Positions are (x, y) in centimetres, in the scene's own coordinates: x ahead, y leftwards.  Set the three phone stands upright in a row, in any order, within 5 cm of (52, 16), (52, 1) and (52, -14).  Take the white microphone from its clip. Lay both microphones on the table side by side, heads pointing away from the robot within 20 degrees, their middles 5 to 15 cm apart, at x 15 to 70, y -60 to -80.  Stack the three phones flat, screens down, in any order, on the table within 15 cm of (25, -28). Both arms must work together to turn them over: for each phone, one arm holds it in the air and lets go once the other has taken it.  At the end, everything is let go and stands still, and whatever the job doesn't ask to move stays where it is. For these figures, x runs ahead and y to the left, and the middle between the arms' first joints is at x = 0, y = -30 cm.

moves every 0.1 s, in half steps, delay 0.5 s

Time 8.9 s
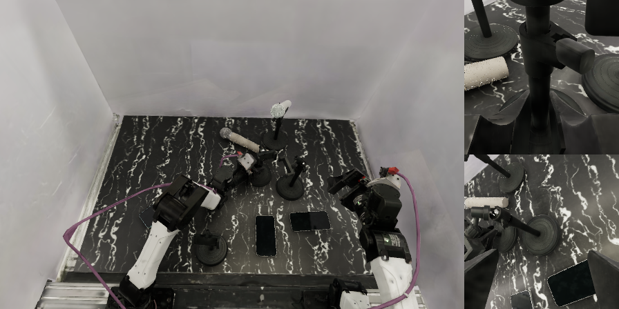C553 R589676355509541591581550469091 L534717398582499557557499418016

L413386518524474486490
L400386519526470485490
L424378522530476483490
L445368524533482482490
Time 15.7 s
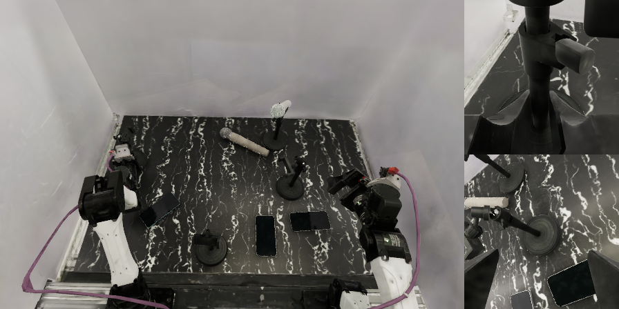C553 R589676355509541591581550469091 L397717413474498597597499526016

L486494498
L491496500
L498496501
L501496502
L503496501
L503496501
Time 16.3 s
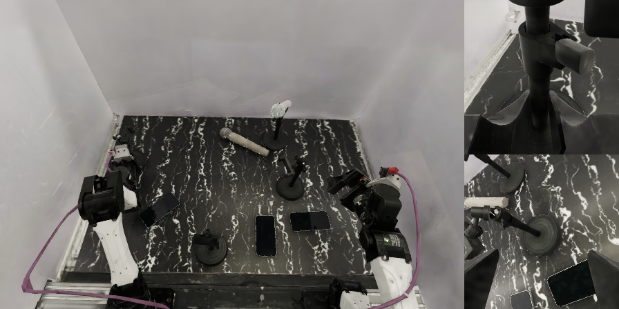C553 R589676355509541591581550469091 L396718412473497596596500527016

L503496501
L503496501
L503496501
L503496501
L503496501
L501496502
R492504497502496499460 L501496502502500499531
R484508494504492498460 L503496501502500499531
R462518485507478497466 L505494488500500500528
R441526480513468494493 L513502472495502498500
R424530477518458491500 L520504446489502496500
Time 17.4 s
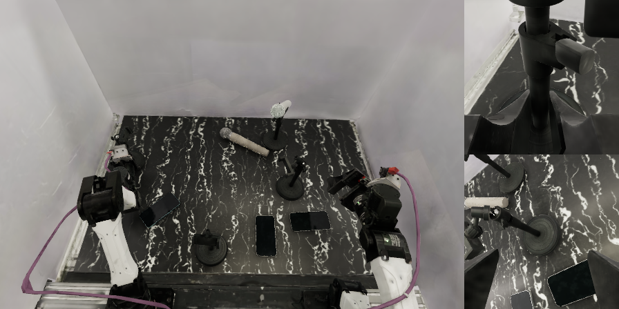C553 R589676355509541591581550469091 L395718412473497596596500527016

R415528477522452490500 L526500421484502494500
R438512488519464493500 L522486436489502496500
R446504490519468493500 L532476438492500497500
R450500493519470493500 L541490433489498496500
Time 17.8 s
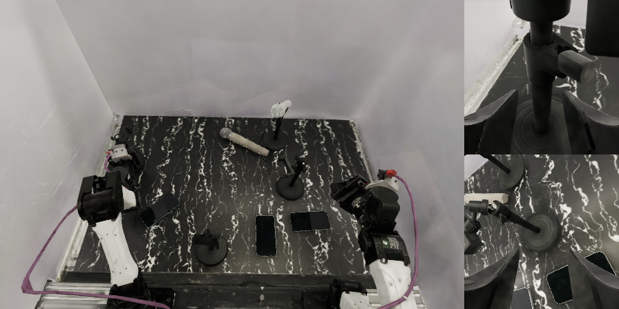C553 R587679353506541591582550472048 L394716412471495596596500529045

R441512489519466493500 L554508414484494494500
R439518485518464491500 L572508423487490495500
R439516485519464493500 L582506436489486496500
R439510485521464492500 L584510444492480497500
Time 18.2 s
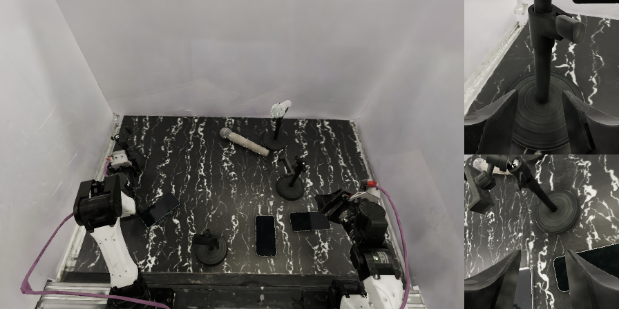C553 R576684349488536593587549492046 L397715404471499596596500529045

R455502491517474494500 L555512453492482497500
R446506486520470495500 L543510457495476498500
R436510482523464493500 L542508458497474499500
R446512484520468495500 L531508463497478499500
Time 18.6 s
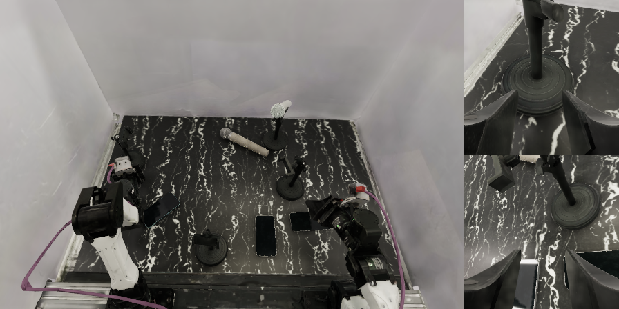C553 R568688346475531592588547508046 L404714394468503595595500532045

R439512481522464494500 L523508469496486497500
R436508482524462495500 L494512474495490498500
R446504486522470496500 L484514477494492496500
R435512481522464494500 L492514479494496496500
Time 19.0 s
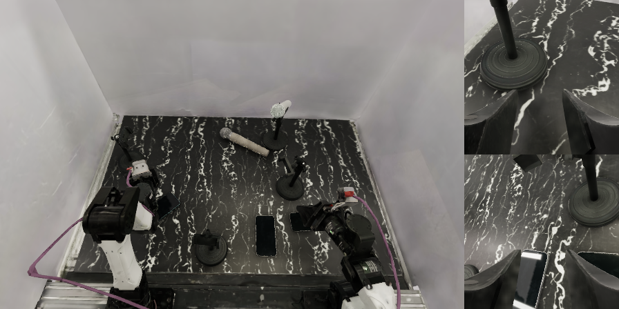C553 R560691344462527589587544523046 L416715390462505592592502538045

R433512481524462495500 L495514480494498496500
R446506486522470496500 L497512484495498498500
R439512481523464498500 L497506490
R435504481528462498500 L498506496
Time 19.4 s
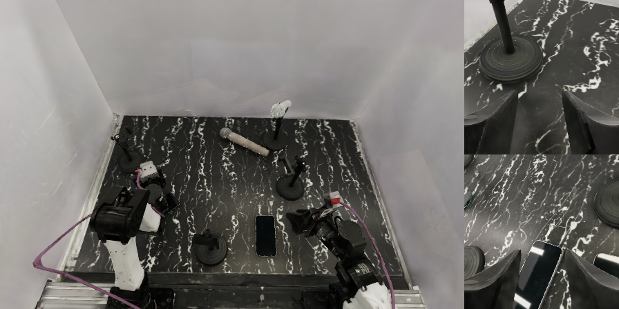C553 R551696340448523582582540541046 L421714388456503590590502544045

R444498485527468500500 L499506498
R434504479526464498500 L500506500
R431500478530462501500
R443488483529468504500
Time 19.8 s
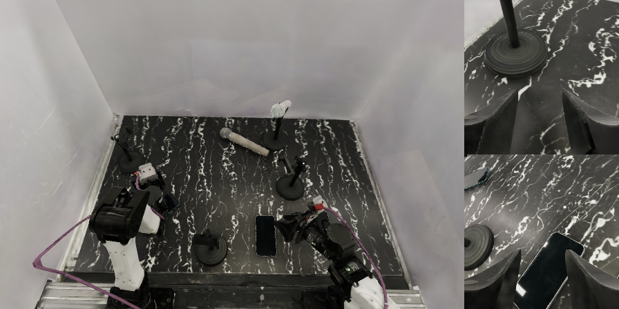C553 R542701337436522573575536555046 L420715386455505589589501545045

R436494478530464503500
R435498476532462502500
R444484481531468505500
R437490475531462505500
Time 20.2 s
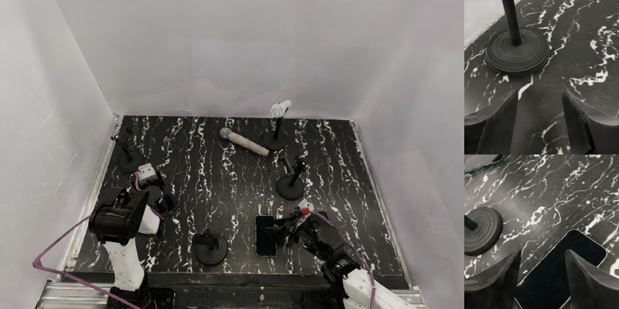C553 R534706334425521563566531568046 L420716385455506589589502545045

R431484478533460508500
R439480485531466509500
R430484483530462507500
R427470487535462512500
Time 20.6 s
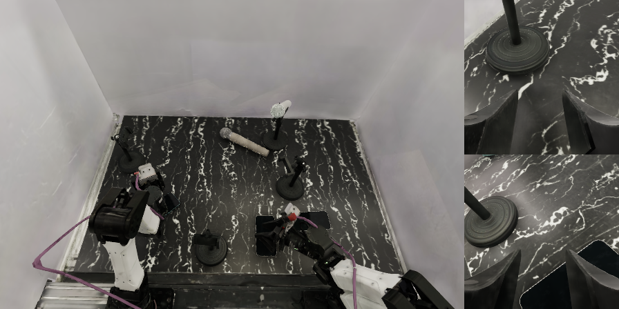C553 R525712330416521550554526580046 L420716385455506589589502545045

R432474489531466509500
R438486483528468507500
R448488485525470506500
R449492487522472505500
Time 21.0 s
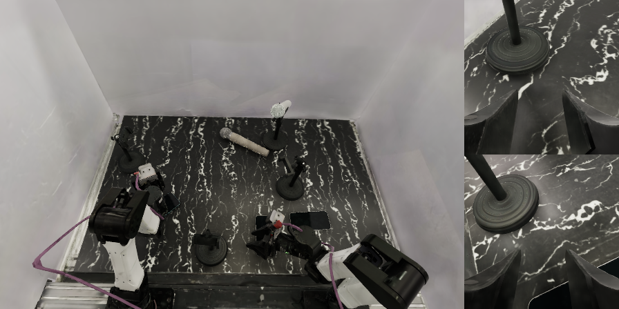C553 R517718325409522536540522589046 L420716385455506589589502545045

R454494487518474505500
R465492488516480506500
R471492490513482505500
R474492493513484505500
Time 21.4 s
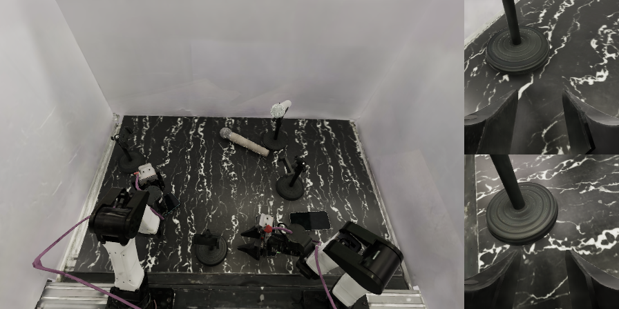C553 R509718323404518523526514596046 L420716385455506589589502545045

R472490493513484505500
R472494493512484503500
R473496491511484504500
R476496492510486502500
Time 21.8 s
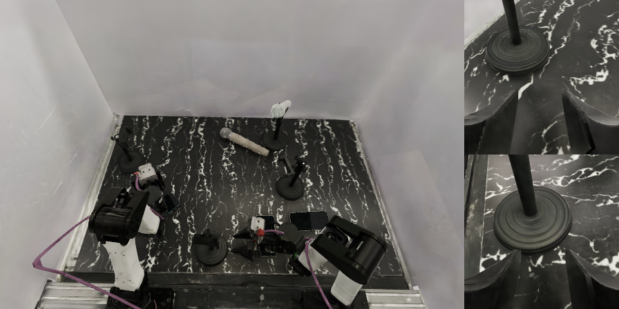C553 R503720321403518514516509598046 L420716385455506589589502545045

R481498494508490503500
R487494495506492504500
R490494498505494502500
R491492500506496504500
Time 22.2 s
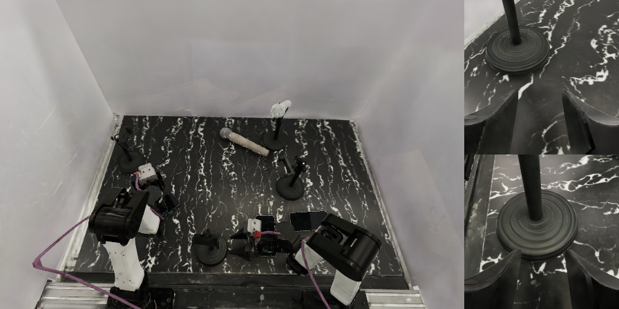C553 R501720320402517509510506599046 L420716385455506589589502545045

R489490501506496504500
R489490501504496505500
R491490500504496505500
R493494499
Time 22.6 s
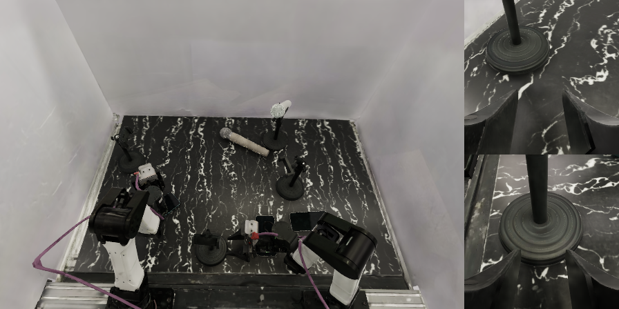C553 R499721319402517506507504600046 L420716385455506589589502545045

hold
hold
hold
hold
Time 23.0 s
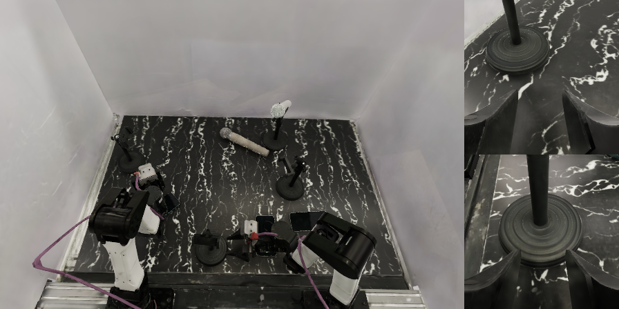C553 R499720319401516505506503600046 L420716385455506589589502545045

hold
hold
hold
R491504500
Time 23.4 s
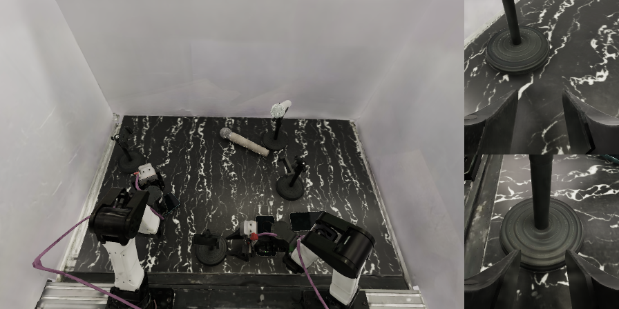C553 R498720319401515504504502600046 L420716385455506589589502545045

R480506501
R461510501
R451512504
R450512507
R459510511497508499500
R476506514497508499500
R481506516497510499500
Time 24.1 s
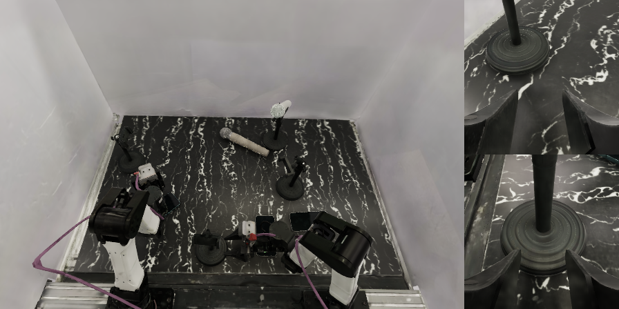C553 R496720318401515502502502600046 L420716385455506589589502545045

R484510512496508497500
R483512511494508496500
R482510509494508496500
R485510510494508496500
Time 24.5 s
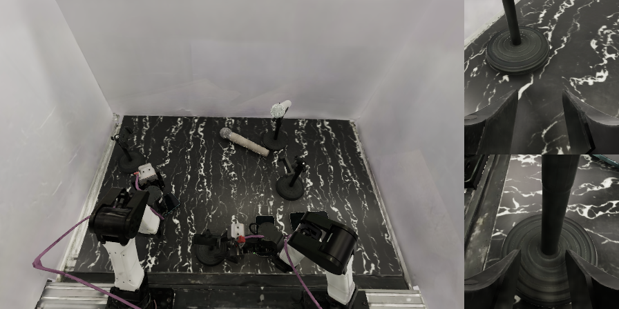C553 R488722317401514499500500600046 L420716385455506589589502545045

R486514509493508495500
R490518507493508495500
R495516507493508495500
R501516506493508495500
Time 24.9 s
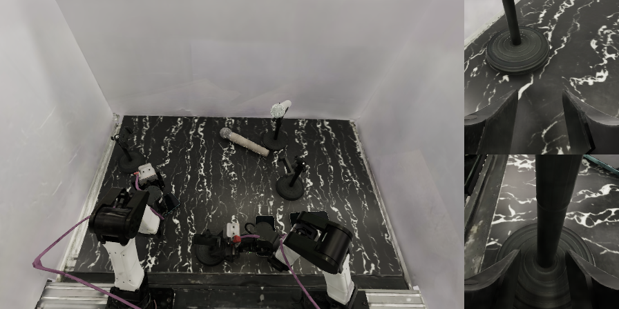C553 R485722318401513500500499600046 L420716385455506589589502545045

R503512507493508495500
R504510509493508495500
R503510507493508495500
R503510507494506496500
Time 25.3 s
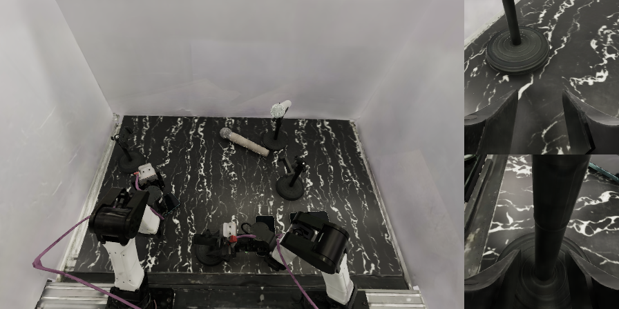C553 R482722318401513500500499600046 L420716385455506589589502545045

R503506505496504497500
R501504502
hold
hold
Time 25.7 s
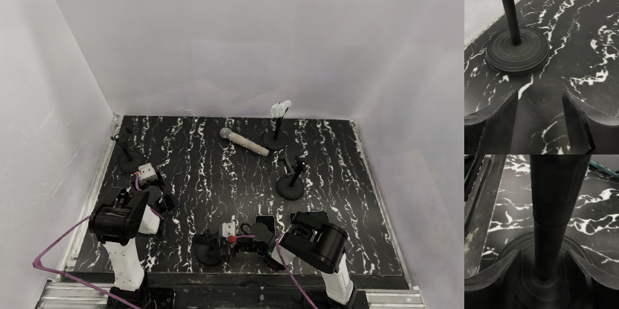C553 R482722318401513501501500600046 L420716385455506589589502545045

hold
hold
R500498500500500500460
R500498500500500500460
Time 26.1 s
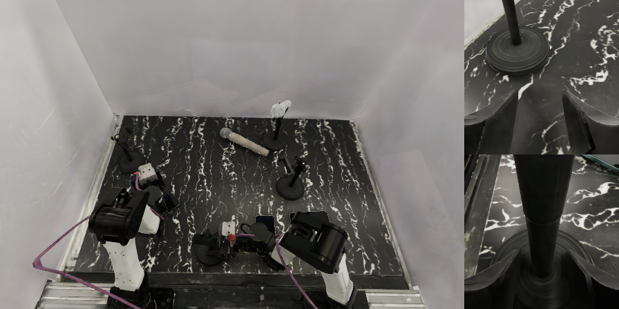C553 R482723319401515503504502600046 L420716385455506589589502545045

R500498500500500500466
R500498500500500500483
R500498500500500500483
R500498500500500500483
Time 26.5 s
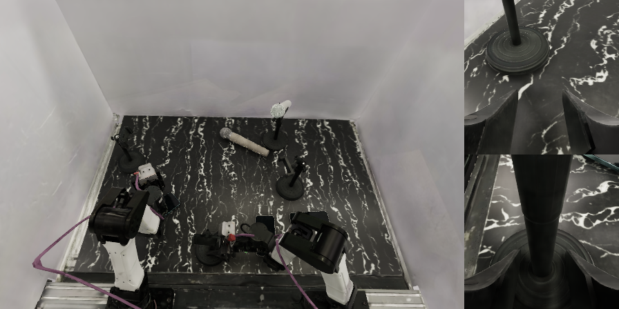C553 R482724319401515503504502600040 L420716385455506589589502545045

R500484500
R500470500
R501432502
R500394504
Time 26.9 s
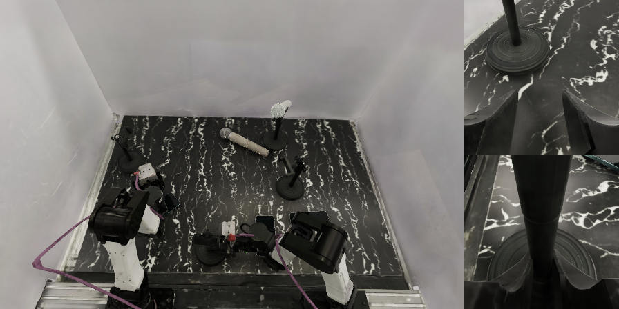C553 R482724319401515504504502600018 L420716385455506589589502545045

R494376534504508505490
R485362565511514513490
R474388593513520518490
R477418613512524516490
R483440620514528515490
R483448588514520515490
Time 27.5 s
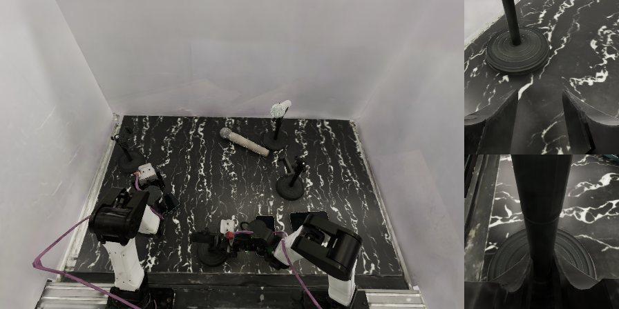C553 R484721319403523503505506600018 L420716385455506589589502545045

R480450587514518515490
R478442591516518519490
R472432612517520521490
R476428596519518522490
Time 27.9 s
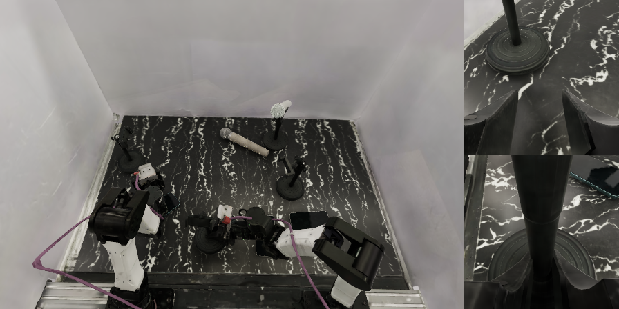C553 R482711329403523511513505599018 L420716385455506589589502545045

R477426598519518522490
R477428598519518522490
R469430611519520520490
R477428594519516520490
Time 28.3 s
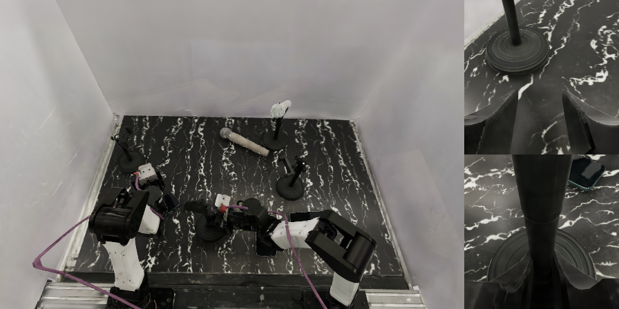C553 R481714339405526520522506597018 L420716385455506589589502545045

R481426598519518520490
R481424603519520520490
R474424615519520520490
R478424597519518520490
